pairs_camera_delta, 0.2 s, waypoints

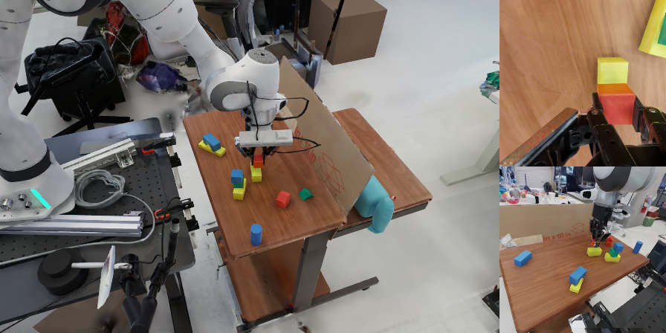R 24 -18 1077, -1 69 72, -100 6 -7, 29. Camera 837, -1 -68 -73

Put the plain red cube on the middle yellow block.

position x=-6 y=+2 z=+1 rotation rx=+1.0 ry=+1.3 rz=+0.0 grip=-29
